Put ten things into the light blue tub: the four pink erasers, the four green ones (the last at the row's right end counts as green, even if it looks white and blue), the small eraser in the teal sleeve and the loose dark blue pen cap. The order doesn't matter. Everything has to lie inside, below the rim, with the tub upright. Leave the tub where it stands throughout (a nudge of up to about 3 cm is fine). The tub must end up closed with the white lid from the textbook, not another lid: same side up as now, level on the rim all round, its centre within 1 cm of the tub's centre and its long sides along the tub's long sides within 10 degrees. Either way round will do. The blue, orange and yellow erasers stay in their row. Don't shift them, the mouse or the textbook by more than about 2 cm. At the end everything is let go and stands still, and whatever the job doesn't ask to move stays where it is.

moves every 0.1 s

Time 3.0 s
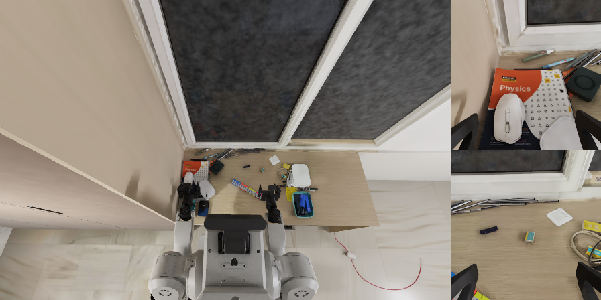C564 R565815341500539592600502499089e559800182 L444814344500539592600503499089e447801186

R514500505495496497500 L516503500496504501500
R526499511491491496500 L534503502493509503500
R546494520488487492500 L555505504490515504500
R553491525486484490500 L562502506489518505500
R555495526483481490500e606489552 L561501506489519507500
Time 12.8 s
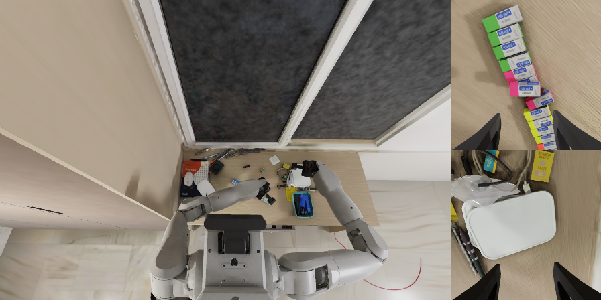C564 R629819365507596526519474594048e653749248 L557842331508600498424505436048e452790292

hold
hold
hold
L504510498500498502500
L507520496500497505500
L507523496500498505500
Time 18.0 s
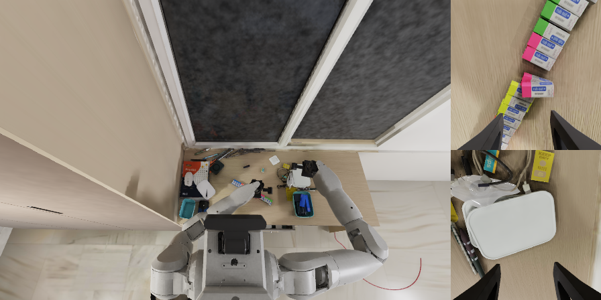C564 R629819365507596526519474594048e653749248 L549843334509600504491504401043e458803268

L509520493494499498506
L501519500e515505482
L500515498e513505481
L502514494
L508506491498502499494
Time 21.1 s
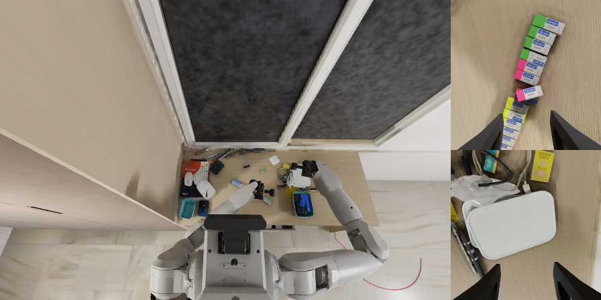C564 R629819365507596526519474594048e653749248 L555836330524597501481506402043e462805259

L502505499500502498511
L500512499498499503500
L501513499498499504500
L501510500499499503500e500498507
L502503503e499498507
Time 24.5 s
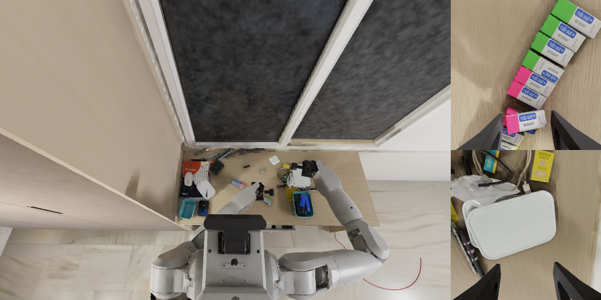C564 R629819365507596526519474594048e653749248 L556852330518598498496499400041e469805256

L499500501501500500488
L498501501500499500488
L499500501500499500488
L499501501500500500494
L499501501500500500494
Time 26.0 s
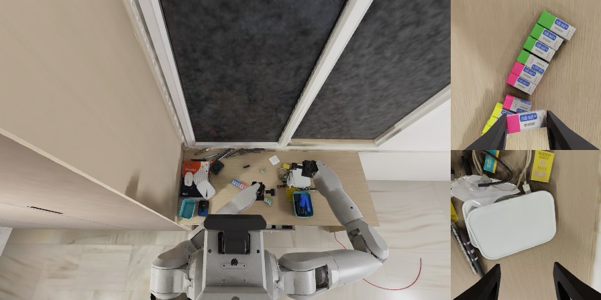C564 R629819365507596526519474594048e653749248 L554841329518598502495503400036e465806255

L435492505513500507500e458510475
L424500502514500508500e456511461
L425503491510494506500
L429504485506488504500
L429503489504481502500e478504447
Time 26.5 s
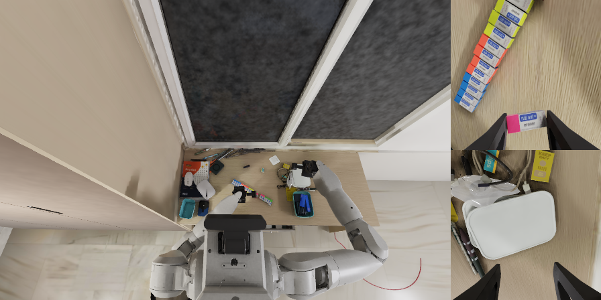C564 R629819365507596526519474594048e653749248 L519840330507597521505521402036e445810240

L426501491504478502500e492503441
L426498489503474500500e501501439
L427497482501471499500e504499440
L422495485500469499500e511497446
L421491490501468499500e526496453
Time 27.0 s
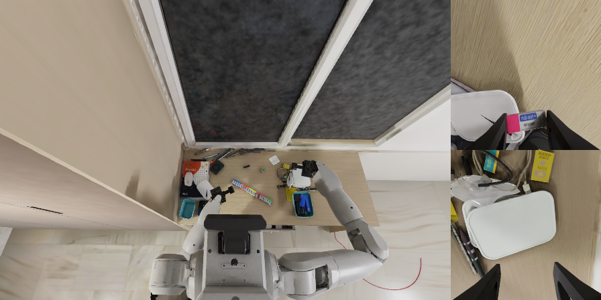C564 R629819365507596526519474594048e653749248 L482838329494596527546526415036e444809218

L438491488500478499500
L457493485499488499500
L465495483497507503500e499496479
L454494487498519509500e488496481
L458495484498524509500
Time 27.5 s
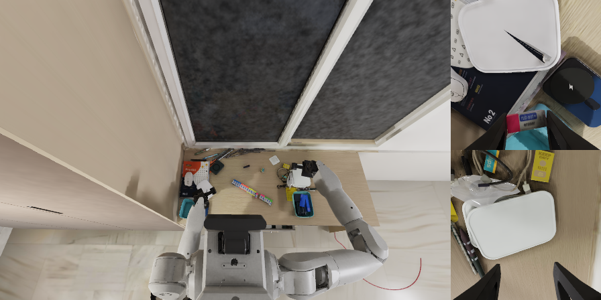C564 R629819365507596526519474594048e653749248 L458833323489596526544528415036e444807207

L466499478496526508500
L457498480497525511500
L454496482498524511500
L466497485498520508500e456485484
L475499487498515507500e467486487
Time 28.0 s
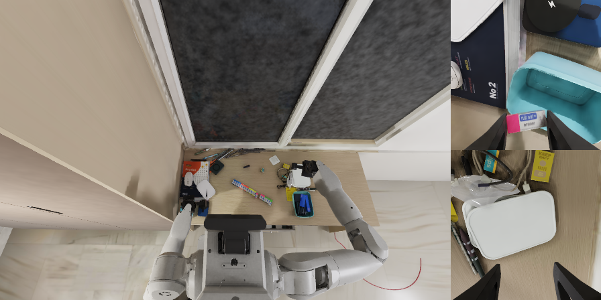C564 R629819365507596526519474594048e653749248 L440832315484595526504527404036e420801199

L485499491498510504500
L491499493498508502500
L493499497500504502500
L495499500
hold
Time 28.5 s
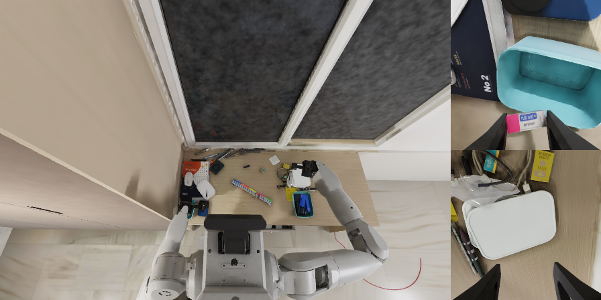C564 R629819365507596526519474594048e653749248 L436833313484595526495525403036e414798197

hold
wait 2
L501513503498505499500
L502528505496510498500
L501537504495510498500
L498534505496509499500
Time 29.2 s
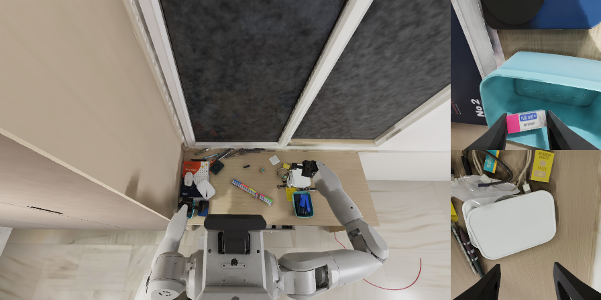C564 R629819365507596526519474594048e653749248 L437843314489597523485521403036e412798198

L499526503498505499500e490498505
L499520501e492498503
L498514500
L499510500
L500506500500500500514
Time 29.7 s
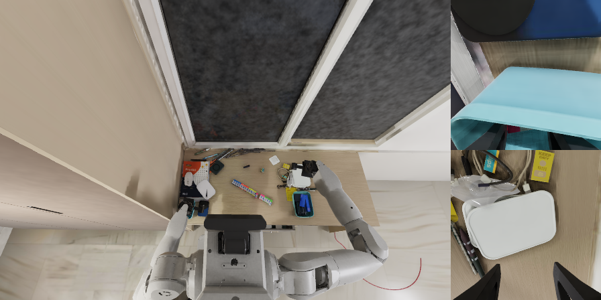C564 R629819365507596526519474594048e653749248 L437851314490597523481520404037e410797199

L500503500500500500507
hold
hold
hold
hold
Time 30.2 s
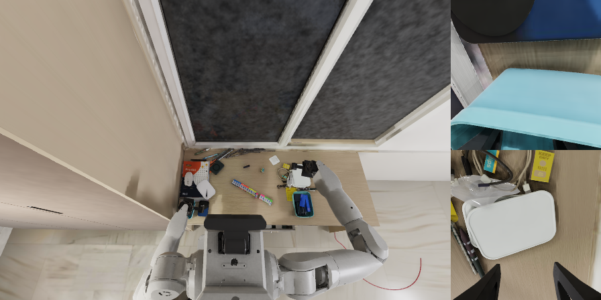C564 R629819365507596526519474594048e653749248 L437851314491597522481520404043e410797199

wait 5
L501484499501500500500
L502469498502500500500
L507456500504501499500
L510454501504502498500
L532470509499505491500e497505522
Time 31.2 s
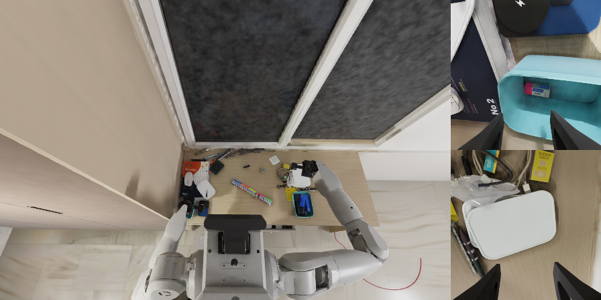C564 R629819365507596526519474594048e653749248 L442836314495597526480524405043e410798201

L552485519494508484500e505513541
L561492531493509482500
L561491536494508482500
L567493534493508481500e521515557
L571494530492509480500e517510557
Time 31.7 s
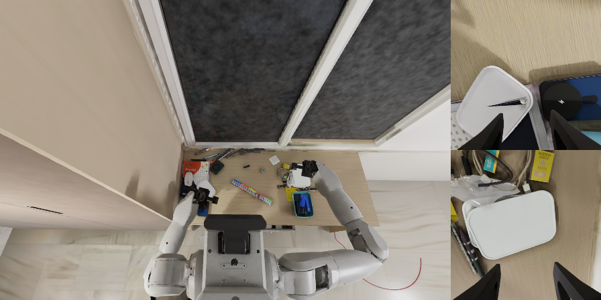C564 R629819365507596526519474594048e653749248 L473834324528596510473518405043e418805221

L567494528492510481500e517507554
L565494529493509481500e523506552
L570495522498507493500
L572497514502505505500
L571495508505503511500e526500545
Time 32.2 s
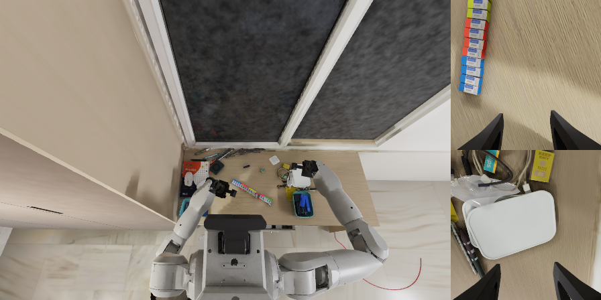C564 R629819365507596526519474594048e653749248 L506834332538592499463514408043e429807243

L569496505505502511500e523496548
L565497506506503514500
L563496510507502514500
L570494506506503511500e546491546
L571495500504503510500e546488545
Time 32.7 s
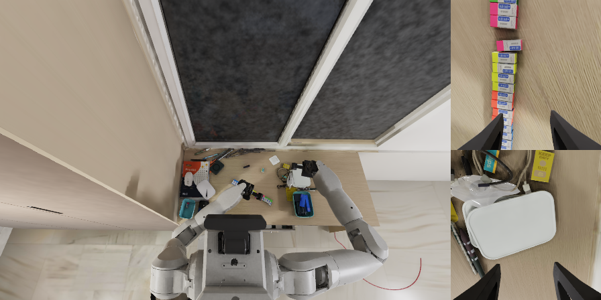C564 R629819365507596526519474594048e653749248 L539835330517598505455512411043e446805261

L551506503503501511504
L535513510503500510500
L518516507500499507500
L509519501499498506500e510493515
L504515500499498504500e502494514
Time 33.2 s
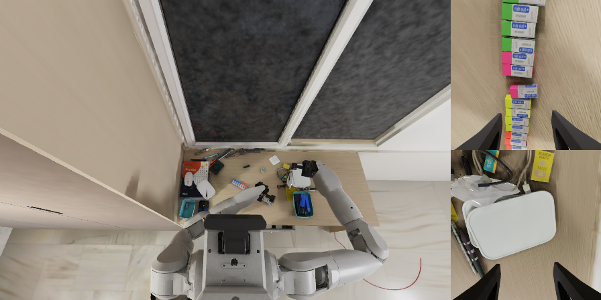C564 R629819365507596526519474594048e653749248 L553843329503600506454506411046e459802271

L500510504499499503500
L498502509
L500499504
hold
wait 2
L502510503500499503500
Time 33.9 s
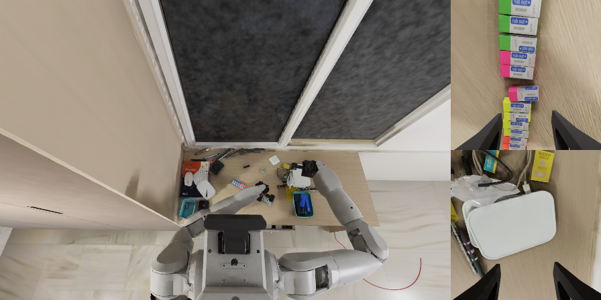C564 R629819365507596526519474594048e653749248 L552845331500600505456505410046e460801273

L505521504499498506500
L505523503498498506500
L506517500498499503500
L503512500499500502500e503496507
L501510500e500496508
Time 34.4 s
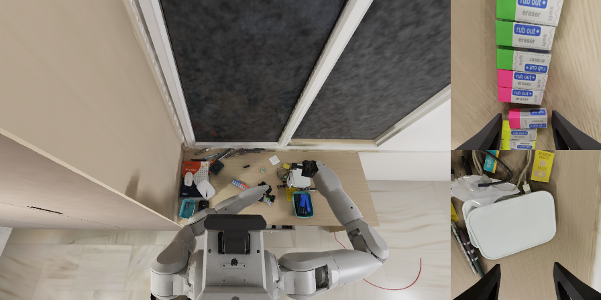C564 R629819365507596526519474594048e653749248 L554854331493600503457500410046e465799275

L500505502500500501494
L499501503500499501494
L499500501500499500488
L500500501500500500488
L500500500500500500488
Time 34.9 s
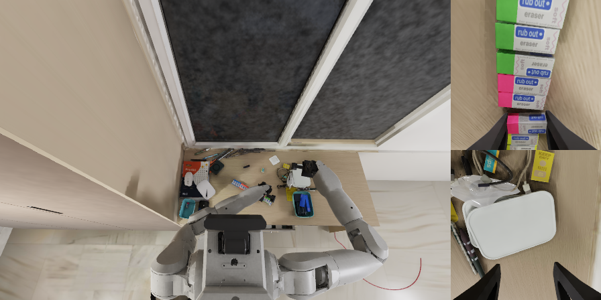C564 R629819365507596526519474594048e653749248 L554855332492600503458499409034e465799276

L500500499500500500488
L500500500500500500494
L500501500500500500494
L500500499500500500494
L500500499500500500504
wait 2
L499487499
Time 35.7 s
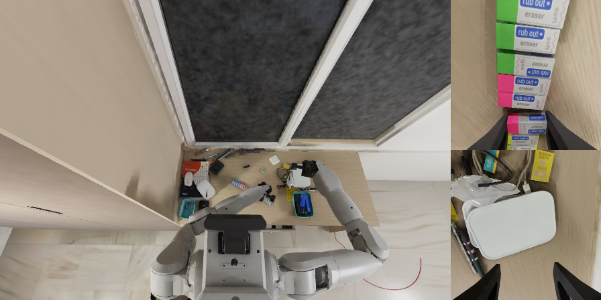C564 R629819365507596526519474594048e653749248 L554855332492600503458499409033e463799276

L498473499
L483470500506495495500
L466475500512489491500
L443489494514484490500
L431501486513482490500
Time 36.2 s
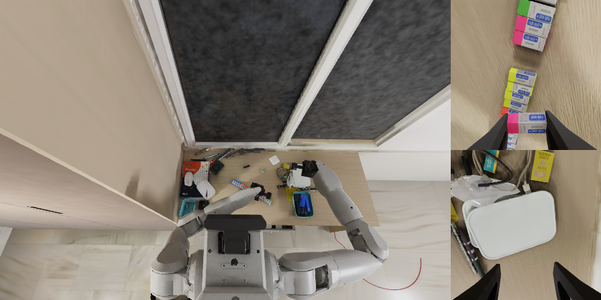C564 R629819365507596526519474594048e653749248 L546840333503599516470516406033e451801273

L428501483510479492500e446521427
L426497483507476493500e458518422
L421494487505471495500e476516414
L415492484503468496500e491515405
L404493485501464497500e505512398
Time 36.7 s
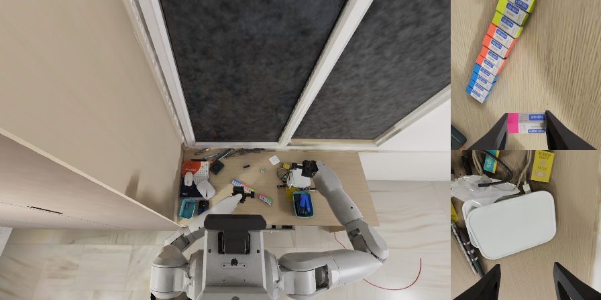C564 R629819365507596526519474594048e653749248 L518839331504596528503528404033e436808247

L394495483500460497500e520509393
L386495481499457497500e532505391
L379494478498454497500e544501394
L376494474498458499500e539497403
L373496469497464501500e531494413
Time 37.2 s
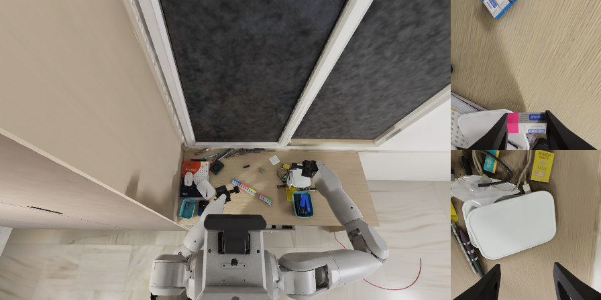C564 R629819365507596526519474594048e653749248 L495836331498595530534529410034e441810226

L379498463496483506500e508491426
L390499461495502510500e485489438
L407498460495517513500e464487450
L426498465495525513500e444484463
L448499472495526512500
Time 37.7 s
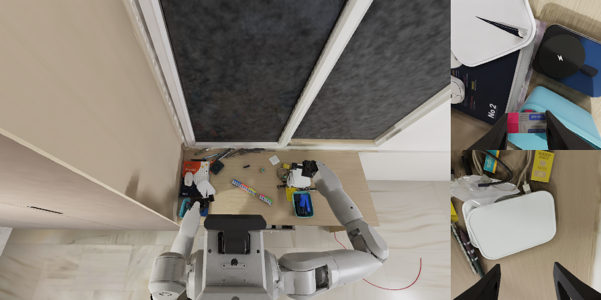C564 R629819365507596526519474594048e653749248 L453834319487596526524528407034e433805203

L459500478496526510500
L465510487497524505500
L471524491495522500500e453480491
L483535494493515497500
L490536499495510496500
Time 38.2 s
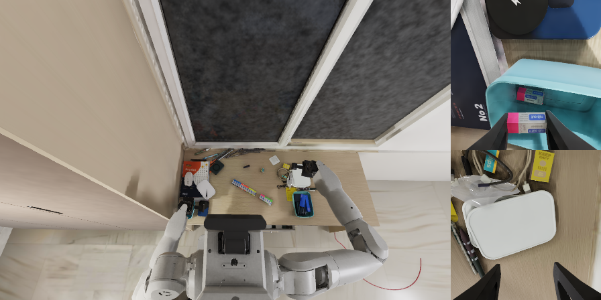C564 R629819365507596526519474594048e653749248 L439842314494597523485522403034e409797199

L497529501497505497500
L501522499498502498500
L501515499e497499501
L501511500e496499501
L501506499500501500514
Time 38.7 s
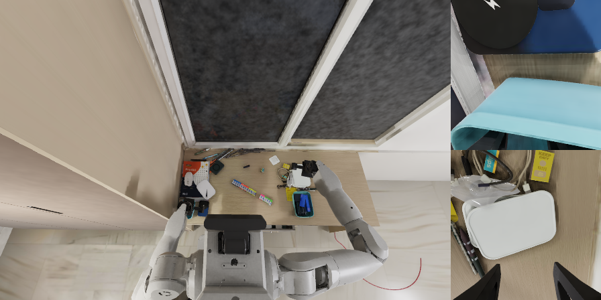C564 R629819365507596526519474594048e653749248 L440852314498598521483520404035e409797199

L499502500500501501506
hold
hold
hold
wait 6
L501485499502500501500
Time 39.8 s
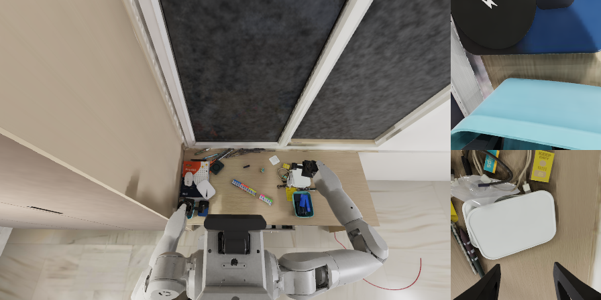C564 R629819365507596526519474594048e653749248 L439852314497598521482520404040e408797199

L501470498503500502500
L505458499505500504500
L507457498505500505500
L528470507501503498500e497504519
L549483516497507490500e506512534
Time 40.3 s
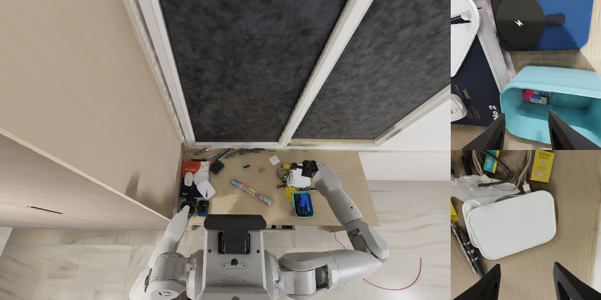C564 R629819365507596526519474594048e653749248 L448835313497597524479523405040e407797202

L559491528497508487500
L557491533498506488500
L563495529497506486500
L566496526496507485500e522513546
L564496525496507487500e518509547
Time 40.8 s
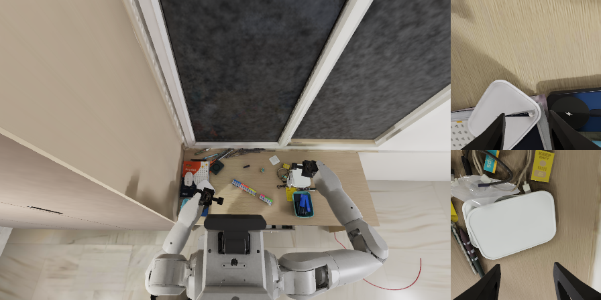C564 R629819365507596526519474594048e653749248 L479834325522596515471522407040e419805222

L563496524496508488500
L561496523498506492500
L568497515498506496500e530505542
L573498506498507500500e527502543
L567498507499506504500
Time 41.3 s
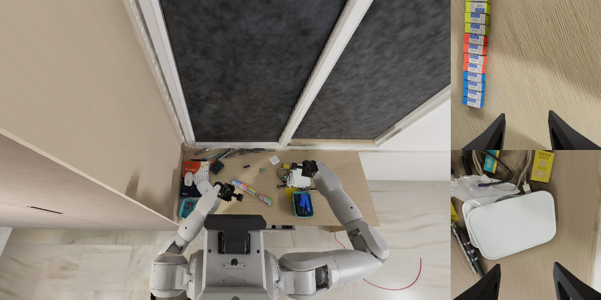C564 R629819365507596526519474594048e653749248 L509834329532595507462519410040e430808240

L563497509501505505500
L567496505501504504500
L572497498499506504506e538494539
L570498499499506504506e537491542
L565499503500506505505
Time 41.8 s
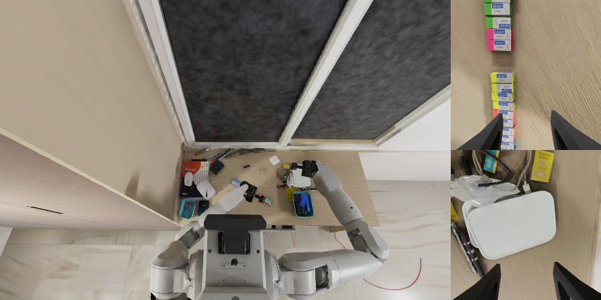C564 R629819365507596526519474594048e653749248 L543836328521598503450513414044e451806258

L560499508501504505500
L548506504500502505500
L538514497498502505500e524488526
L519518499498500505500e508490524
L503520505499498506500
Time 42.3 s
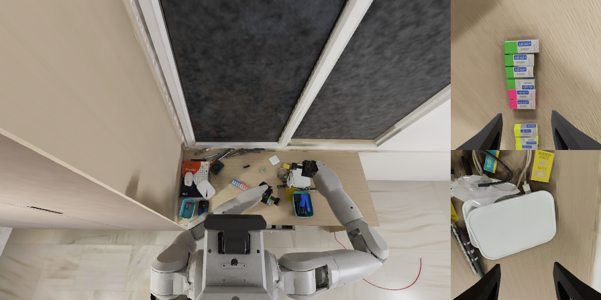C564 R629819365507596526519474594048e653749248 L562842327512599500446507416045e465802269

L497513511500497504500
L502510503500499502500e498494513
L502505500e496495512
hold
L499497506
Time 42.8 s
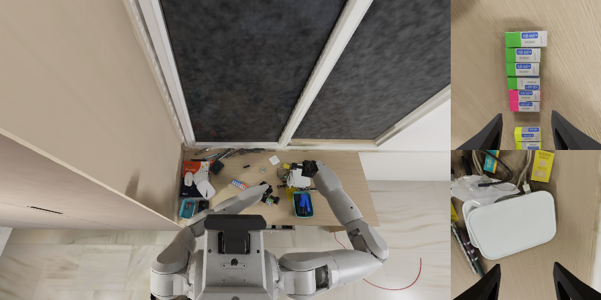C564 R629819365507596526519474594048e653749248 L562846328509600500447505416045e464800273

L500498503
hold
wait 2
L502511500499500503500
L502522501499501506500
L501524501499501506500
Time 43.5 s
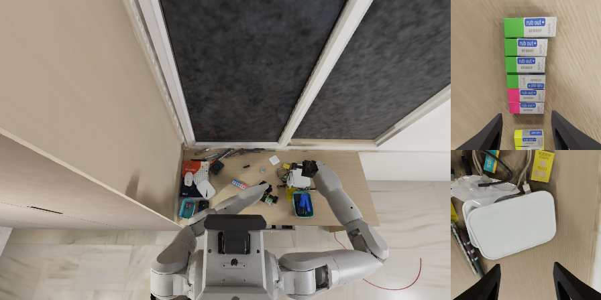C564 R629819365507596526519474594048e653749248 L560851330504600500448502415045e465799274

L504518498499501504500e503493514
L504511500e499492516
L499507504499500502500
L498503507500499501494
L499502502500500501494
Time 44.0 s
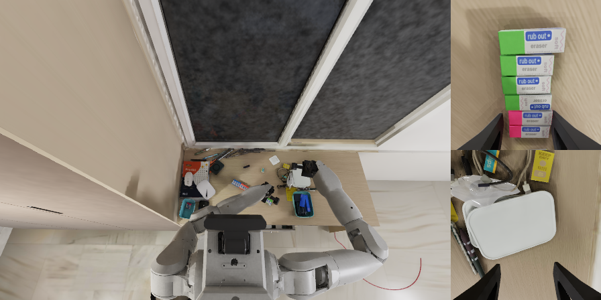C564 R629819365507596526519474594048e653749248 L562855329501600499446499416041e467797278

L500501499500501500488
L500501499500500500488
L500500499500500500488
L501500499500500500488
L500501499499500500494
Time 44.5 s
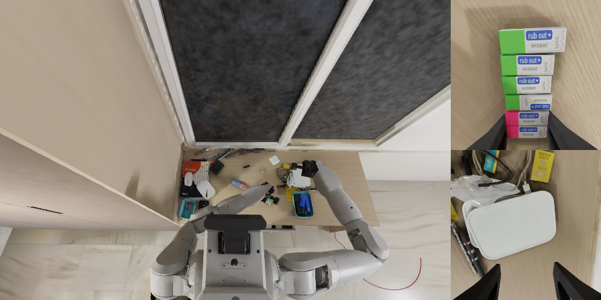C564 R629819365507596526519474594048e653749248 L562855330501600499446499416034e467797278

L500500499499500500494
L500500499500500500494
L501501499500501500504
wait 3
L498487499
L497473499
L486469500505492496500
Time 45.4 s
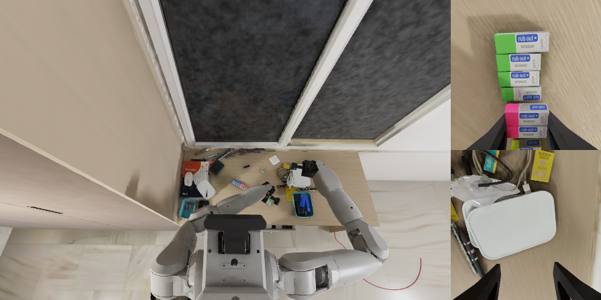C564 R629819365507596526519474594048e653749248 L562849328502600499447500415034e464797278

L473475504511484493500e455508493
L455488500513480491500e443516475
L444500494512479492500
L442501487509477493500
L442499485507478493500e463520433
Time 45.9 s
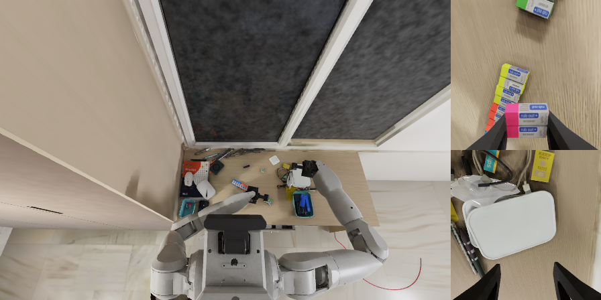C564 R629819365507596526519474594048e653749248 L540842330511597523483524405034e442803266

L437497487503477496500e480520421
L429494487501473496500e494519409
L417494480498470496500e500517398
L401497478496466497500e508513389
L388497477495462497500e517508384
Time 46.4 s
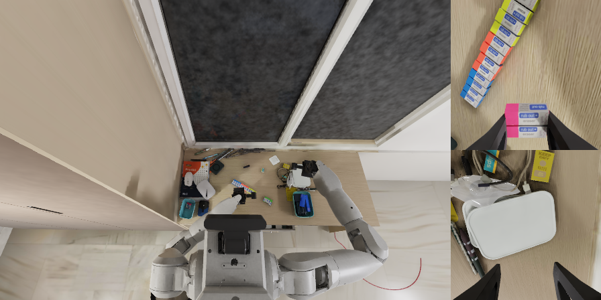C564 R629819365507596526519474594048e653749248 L520839329509596528508527404034e438809243

L378495475495458497500e524503384
L368495471494455497500e530498385
L359496467493452498500e536494390
L356497462493458500500e531491399
L357497457493464502500e525488408
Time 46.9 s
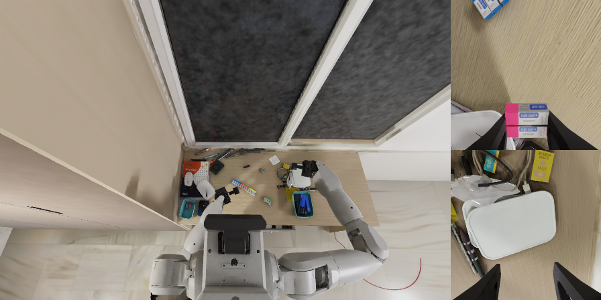C564 R629819365507596526519474594048e653749248 L492836327503596527542523412034e442809219

L366498452494483508500e503486420
L378498450495501512500e482484430
L395497450496516515500e460481440
L412496454497526517500e439478450
L431495461497530516500e426473461
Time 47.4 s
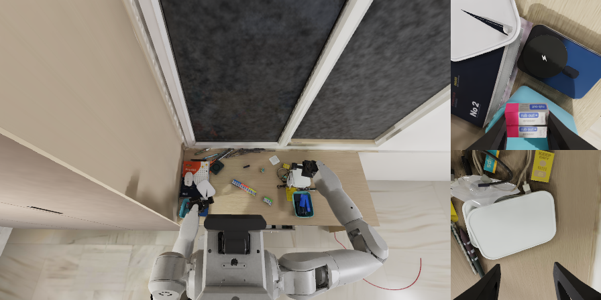C564 R629819365507596526519474594048e653749248 L454835314491597524533525409034e436804198

L443495467497531514500e422468468
L452505477494529511500e428471483
L457516482490528509500e433474495
L471530490486523504500e450484512
L482539498484516501500e466494525
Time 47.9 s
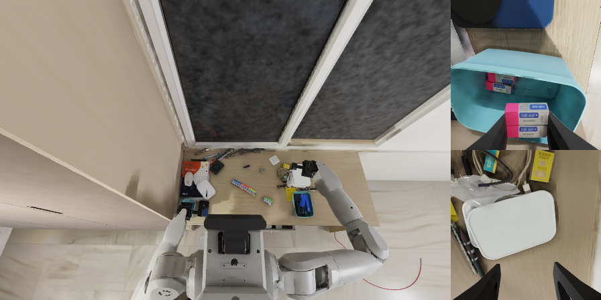C564 R629819365507596526519474594048e653749248 L435842304488598514487512402035e408795193

L490532504491507501500
L498519507
L503512502
L502514497
L501508498499500500514e495498502
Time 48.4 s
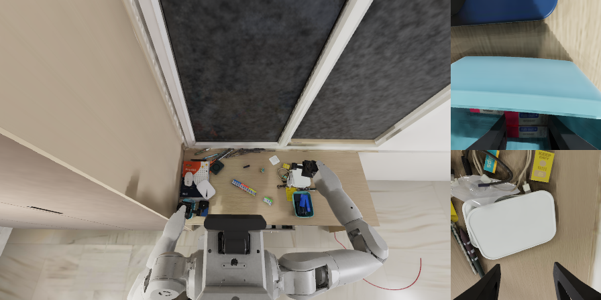C564 R629819365507596526519474594048e653749248 L433850306488599510483508402035e405795198

L501503499500500500505e493498502
hold
L498499500
hold
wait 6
L501484499504501499500
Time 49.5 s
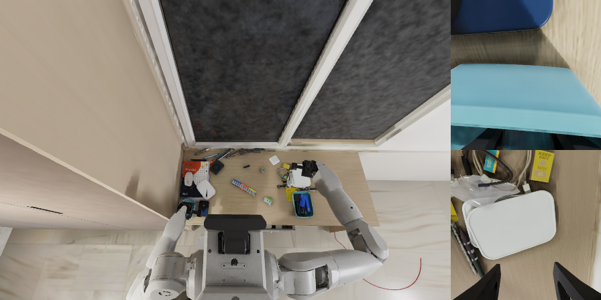C564 R629819365507596526519474594048e653749248 L434851305488599511482509402040e403794197

L502468499509501498500
L508458497512503498500
L514458496512504497500e486484482
L537474504506510493500e491497505
L554489513500516491500
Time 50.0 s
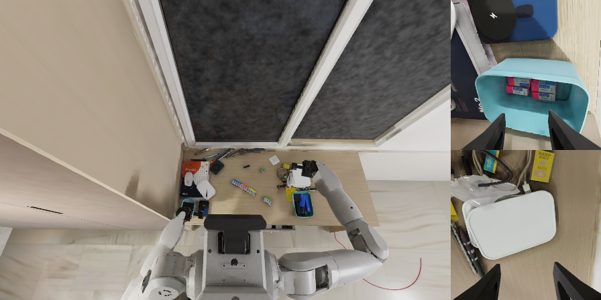C564 R629819365507596526519474594048e653749248 L444835306498596526474525407040e400790194

L564497524499519490500
L564495530501517490500
L564497528500517490500
L566497526500517489500e518519548
L566497525500517489500e519516549
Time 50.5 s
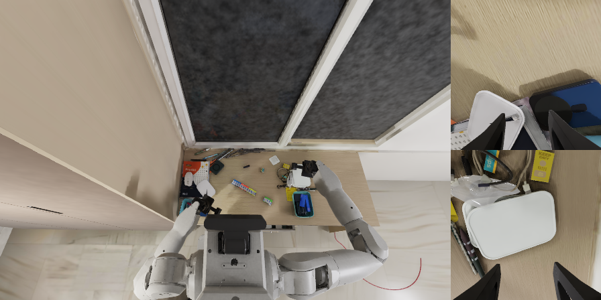C564 R629819365507596526519474594048e653749248 L474834314522595521454529416040e407799212

L566497525500518490500
L564497522501519495500
L565496518503521498500
L564496513505524503510e523507554
L559497512506525507510e522503558
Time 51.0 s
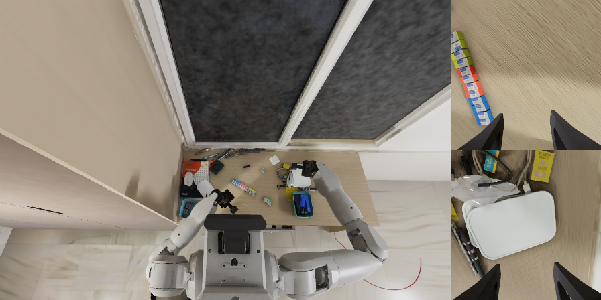C564 R629819365507596526519474594048e653749248 L509834321535593511428534440045e420805235

L560497511507527509512e526501560
L564497511508529510507e534499562
L570496510509530510510e541497562
L575494508509531509508e547494562
L575494509509532510511e551490562
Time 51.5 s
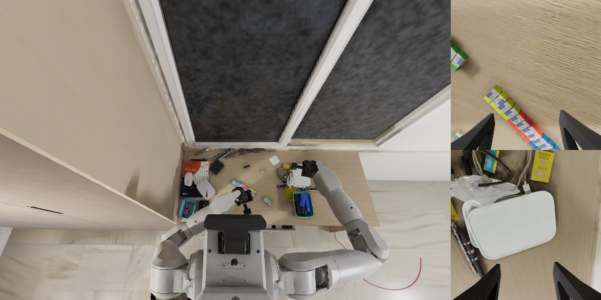C564 R629819365507596526519474594048e653749248 L535836321526596506406526480061e433804259

L574495510509532510507e554485561
L574495510509532510510e557481559
L574495509509532510508e559477556
L562503508508528509508e550476549
L550511508506523507500e540476541
